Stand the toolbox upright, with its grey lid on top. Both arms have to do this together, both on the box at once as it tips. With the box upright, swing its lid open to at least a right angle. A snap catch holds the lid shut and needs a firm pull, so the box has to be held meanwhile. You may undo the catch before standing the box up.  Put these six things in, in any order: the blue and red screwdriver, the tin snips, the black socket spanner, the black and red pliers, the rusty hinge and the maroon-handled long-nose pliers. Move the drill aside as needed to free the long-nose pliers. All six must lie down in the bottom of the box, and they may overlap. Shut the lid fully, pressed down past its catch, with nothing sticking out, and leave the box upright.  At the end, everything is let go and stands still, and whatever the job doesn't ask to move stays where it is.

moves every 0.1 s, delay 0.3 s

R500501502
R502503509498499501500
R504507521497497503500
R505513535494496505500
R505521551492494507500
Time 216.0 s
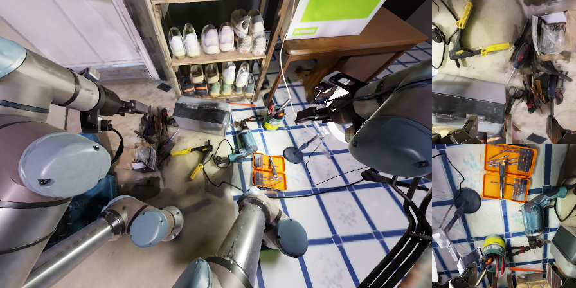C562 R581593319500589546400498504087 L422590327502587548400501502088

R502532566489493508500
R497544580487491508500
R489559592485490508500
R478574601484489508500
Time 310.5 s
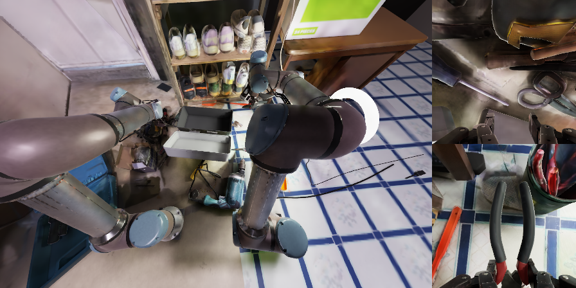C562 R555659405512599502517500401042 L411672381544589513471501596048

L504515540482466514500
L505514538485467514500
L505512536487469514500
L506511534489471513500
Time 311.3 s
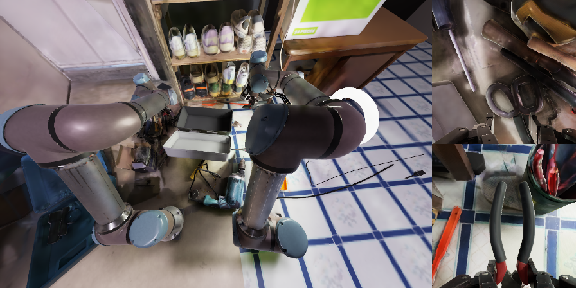C562 R555659405512599502517500401042 L412679401520598502423515562048

L505505518496483508500
L504504514497487506500
L503503510498491505500
L502502506499494503500
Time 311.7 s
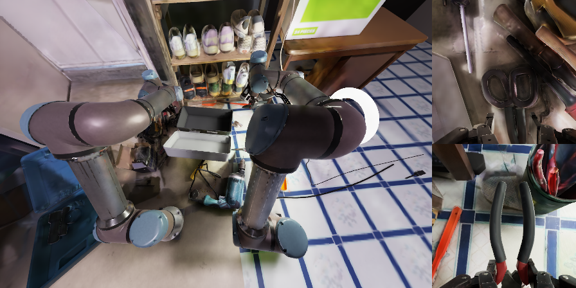C562 R555659405512599502517500401042 L414681407511599498411511545048

L501502504499497502500
L500502502
hold
hold
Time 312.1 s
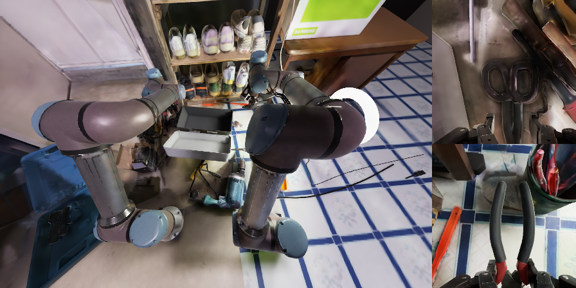C562 R555659405512599502517500401042 L414682410507600497407508537048

hold
R490500500
R465500499500502500490
R428500497500504500490
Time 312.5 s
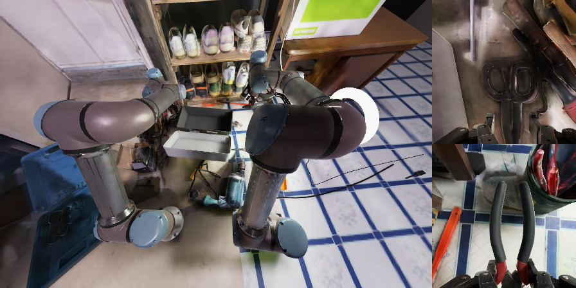C562 R555659405512599502517500401042 L414682410507600497407507536048

R389501491500507501490
R358502482499509501490
R381502483499508500490
R371503474499508500490
R372503467500508500490
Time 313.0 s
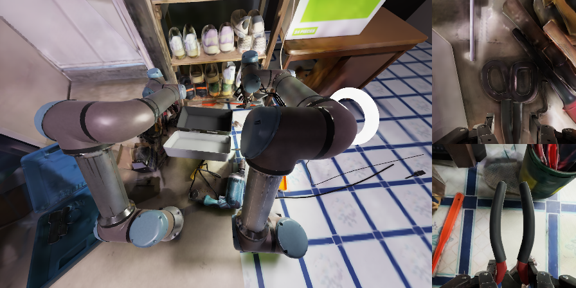C562 R541659404512599502514500401042 L414682410506600497407507536048

R400502472500506500490
R405502469500506499490
R426502474500505499490
R448502481500504499490
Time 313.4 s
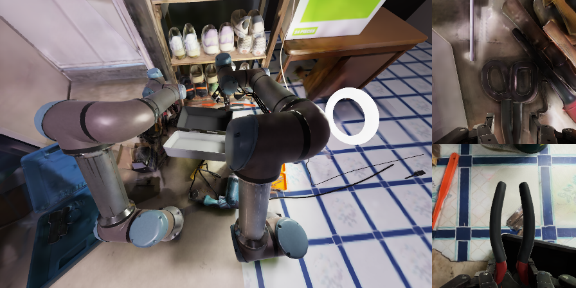C562 R510659399512599501507500400042 L414682410506600497407507536048

R467502487
R482501493
R491501496
R496501498
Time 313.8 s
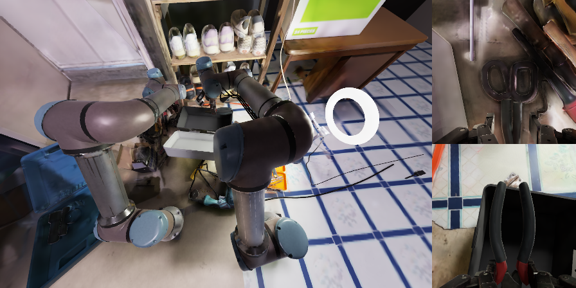C562 R491659392512599501503500400042 L414682410506600497407507536048

R499501499
hold
hold
hold
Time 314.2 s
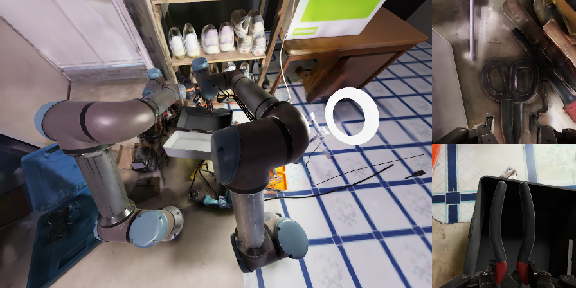C562 R488659391512599501502500400042 L414682410506600497407507536048

hold
R500507500 L500502500
R500512500 L500505500
R500518500 L500508500
R500522500 L500510500
R500524500 L500513500500499500500
R500525500 L500514499
R500523500 L500513499
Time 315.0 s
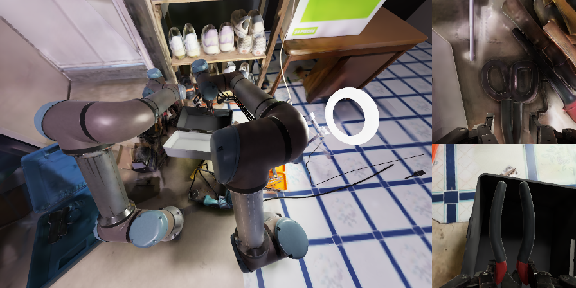C562 R487662391513599501502500400042 L414682410507600497407507536048

R500523500 L500513499
R500523500 L500512499
R500524500 L500512499
R500525500 L500512499
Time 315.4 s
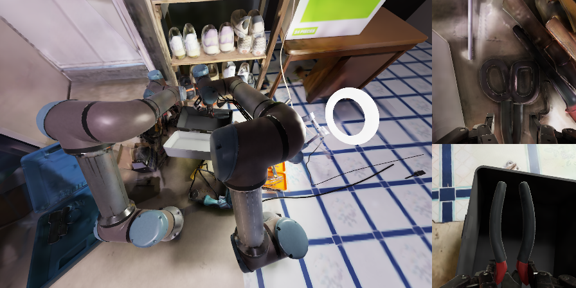C562 R487667391513599501502500400042 L414685410507600498407507535048

R500525500 L500513500
R500525500 L500513500
R500523500 L500512500
R500523499 L500511499
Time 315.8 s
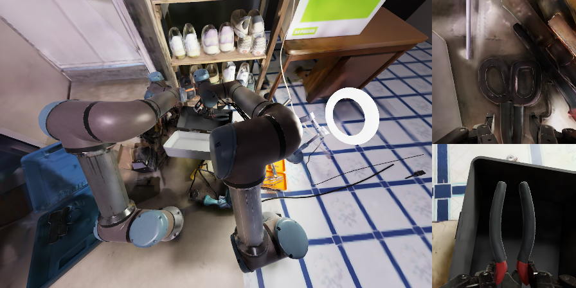C562 R487673391513599501502500400042 L414687410507600498407507535048

R501524499 L500510499
R501524499 L500509499
R500525500 L500509499
R500525500 L500509499
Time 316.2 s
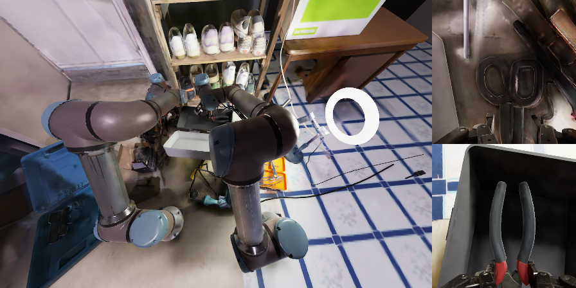C562 R487679391513599501502500400042 L414689410507600498407507535048

R500525500 L500509500
R500523500 L500509500
R500519500 L500509500
R500515500 L500510499
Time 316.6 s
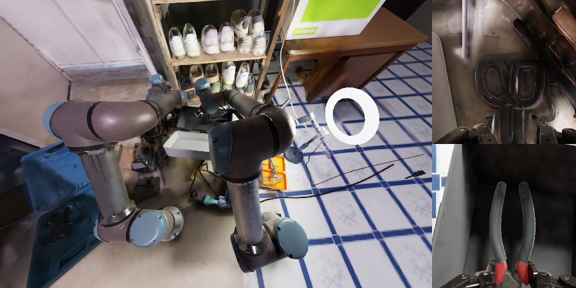C562 R487684391513599501502500400042 L414691410507600498407507535048

R500512500 L500509499
R500509499 L500509499
R500506499 L500508499
R500505499 L500506499
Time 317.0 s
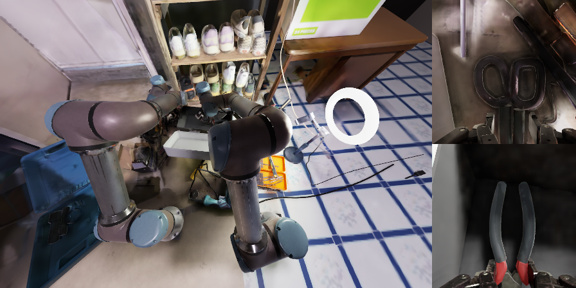C562 R487689391513599501502500400042 L414692410507600498407507535048

R500503500500500500514 L500505499500499500460
R500502500500500500509 L500504500500499500460
R500501500500500500509 L500504500500499500460
R500501500500500500509 L500503500
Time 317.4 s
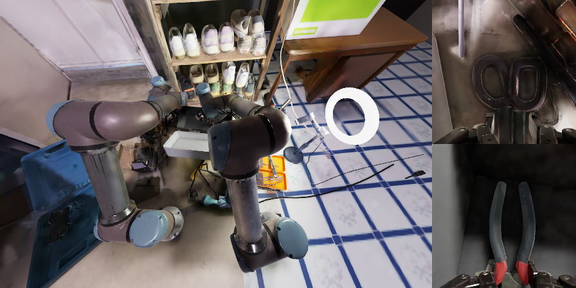C562 R487691391513599501502500400042 L414693410507600498407507535048

R500500500500500501509 L500502500500500500464
L500502500500500500464
L500502500500500500464
L500502500
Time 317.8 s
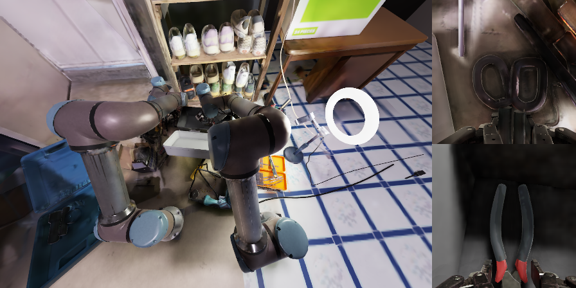C562 R488691391513599501502500400052 L414694410507600498406507534036

L500502500
L500502500
L500502500
L500502500
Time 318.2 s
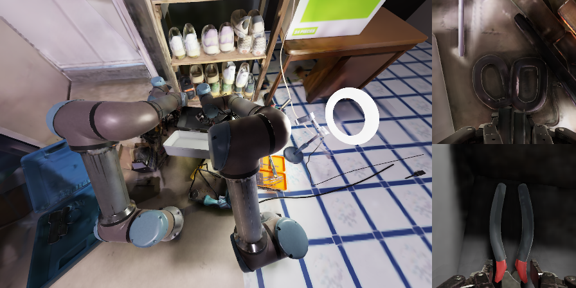C562 R487692391512599500502500400051 L414694410507600498406507534036

L500502499
R500493500 L501498499
R500487500 L502494499
R500482500 L503490499
R500478500 L504487499
R500479501 L504485500
R500479500 L503480501
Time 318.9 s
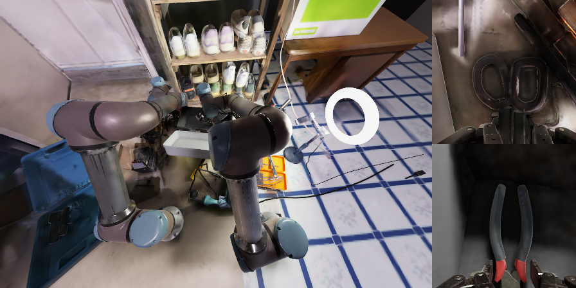C562 R488690391512599500502500400051 L414694410507600498406507534036

R500479500 L503477501
R500478500 L502474501
R500478501 L502472500
R500477501 L502471500
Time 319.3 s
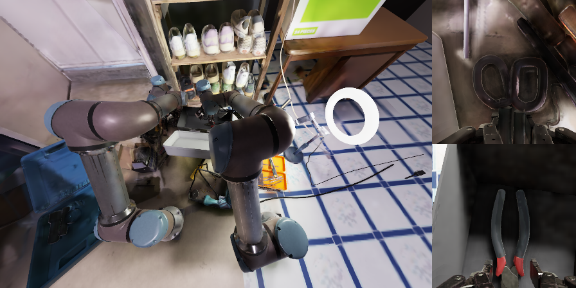C562 R488685391512599500502500400051 L415692409507600497406507534036

R500477501 L502470500
R500477501 L502470500
R500480500 L502473500
R500481500500500499512 L502474500
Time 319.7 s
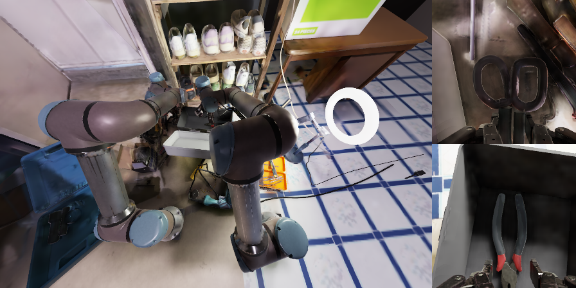C562 R488680391512599500502500400051 L415686409507600497406507534036

R500481500500500499512 L502473500
R500481500500500499512 L502472500
R500480500500500500512 L502471500
R499480500500500500507 L502471500
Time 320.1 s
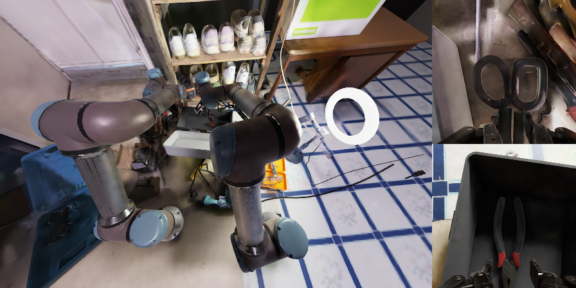C562 R488675391512599500502500400051 L416681409507600497406507534036

R499480500 L502471500
R499480500 L502471500
R499482501 L502473500
R500484501500500500524 L502473499
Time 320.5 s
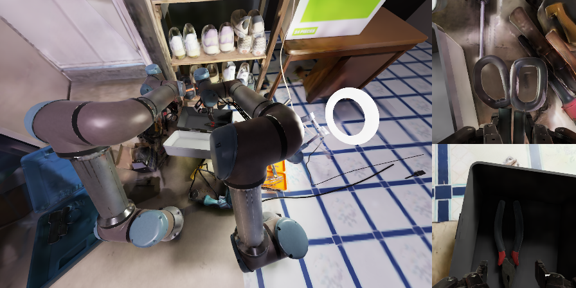C562 R488670391512599500502500400063 L416675408507600497406507534036

R500486501500500500524 L502473499
R500486500500500500524 L502472499
R500487500500500500524 L502471499
R500487500500500500517 L502471499
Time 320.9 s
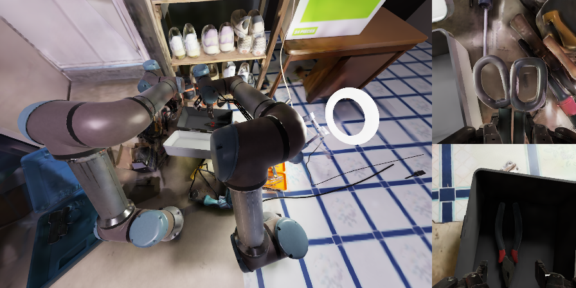C562 R488666391512599500502500400063 L416670408507600497406507534036

R500487500 L502470499
R500487500 L502470499
R499489500 L502473500
R499492501 L502479500
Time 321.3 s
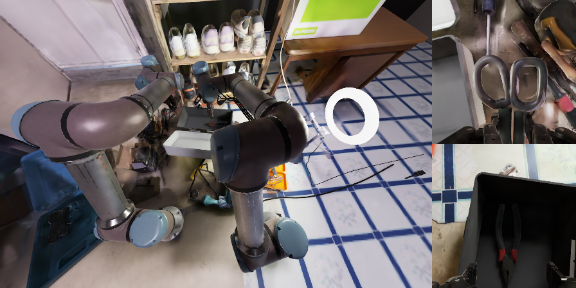C562 R488663391512599500502500400087 L417664408507600497406507534036

R499495501 L502485501
R500497501 L501490501
L501493501
L501494501
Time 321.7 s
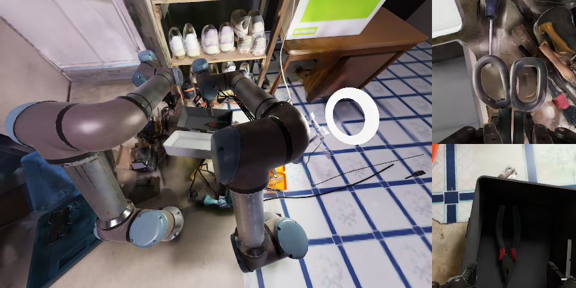C562 R488660391512599500502500400087 L417659407507600497406507534036

L501495501
L501495501
L501496500
L500498500
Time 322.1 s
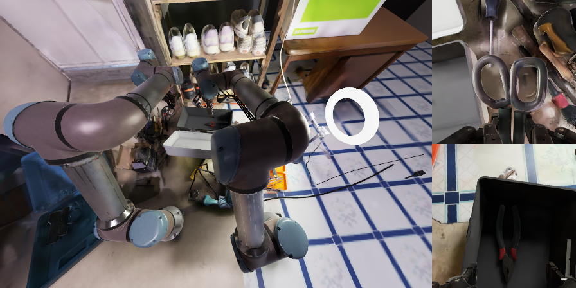C562 R488660391512599500502500400087 L417658407507600497406507534036

hold
hold
hold
hold
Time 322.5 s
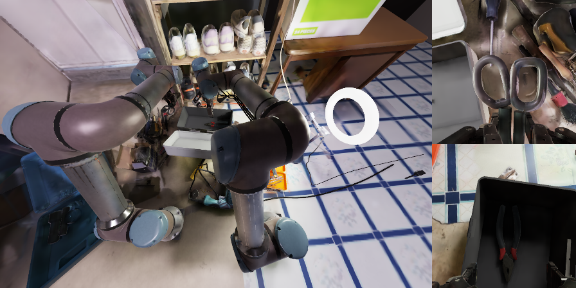C562 R488659391512599500502500400087 L417656408507600498406507534036

R501501500499499500500
R507502501498497501500
R515503502497494502500
R524505504495490504500
R534508505494486505500
R544509505493483507500
R552509505492480509500
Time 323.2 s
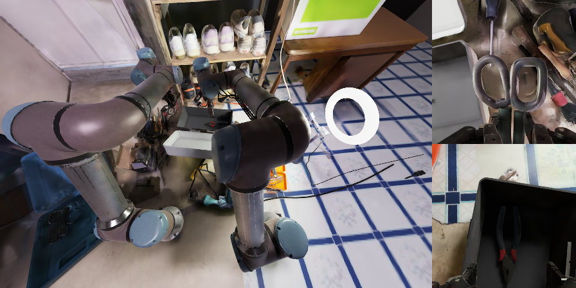C562 R489660392511599499504499400087 L417656408507600498406507534036

R558510505492477511500
R562510504492475512500
R565510503493474514500
R565509502494474515500
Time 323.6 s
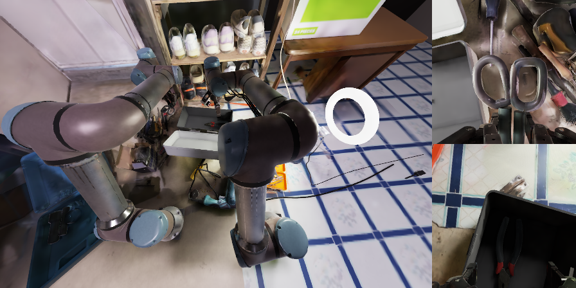C562 R499662393507600495518494402087 L417656407507600498406507534036

R565508501495474515500
R562507500497475515500
R558506499498477515500
R552505498499479514500
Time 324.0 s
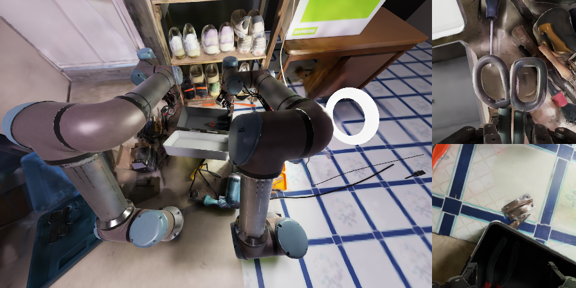C562 R514664394497599489539491408087 L417656407507600498406507534036

R545504497500482512500
R537503497501486510500
R527502497501490508500
R517501498501493505500
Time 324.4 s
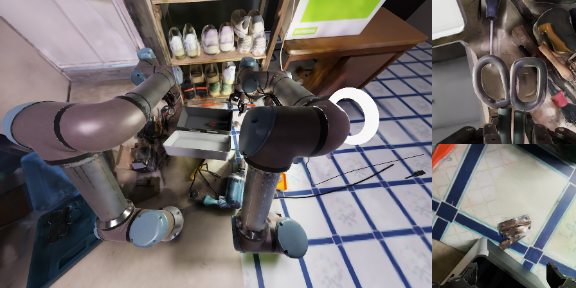C562 R528666394488598485557495418087 L417657407507600498406507534036

R510501499500496503500
R505500499
R502500499
hold
